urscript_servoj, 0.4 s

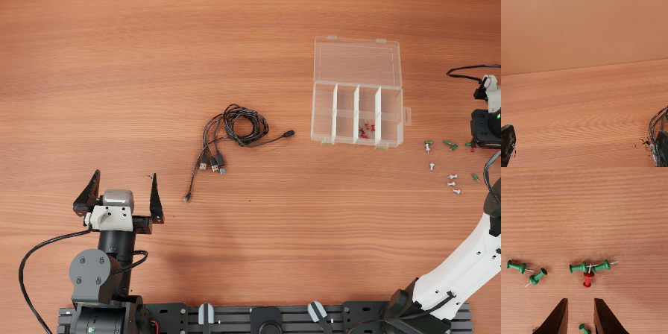R joints -30 124 95 -62 0 -26, 348 -458 43, -2 0 -100, -8 -100 0, 18. L joints -3 0 0 -5 0 7, 244 240 173, 100 -3 -9, -4 -99 -13, 93. Camera 43 19 881, 30 1 -96, -1 -100 -1
servoj([-0.5288, 2.1606, 1.6519, -1.0745, 0.0051, -0.4615]) # right
rq_move(205) # right
servoj([-0.0561, 0.0016, 0.0071, -0.0896, -0.0061, 0.1284]) # left
rq_move(0) # left

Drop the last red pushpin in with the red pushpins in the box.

servoj([-0.5386, 2.1679, 1.6361, -1.0594, 0.0003, -0.4771]) # right
rq_move(208) # right
